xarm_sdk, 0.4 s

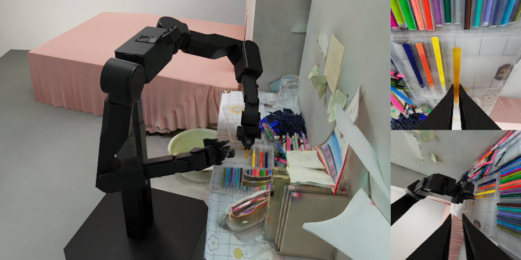R 431 -12 166, 40 91 -13, 31 -27 -91, 19. L 486 143 52, -2 6 -100, -98 -17 1, 8. Base. Camera 717 -1203 1067, -27 78 -56, 94 33 0
right.set_servo_cartesian([431.1, -12.3, 165.6, -98.2, -22.6, -20.6])
right.set_gripper_position(163)
left.set_servo_cartesian([485.6, 143.3, 52.1, 179.3, 3.6, -80.1])
left.set_gripper_position(68)
base.move(0.0, 0.0, 0.0)

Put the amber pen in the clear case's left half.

right.set_servo_cartesian([431.2, -12.2, 165.8, -98.1, -22.7, -20.6])
right.set_gripper_position(162)
left.set_servo_cartesian([489.2, 143.9, 43.7, 179.7, 3.6, -79.8])
left.set_gripper_position(0)
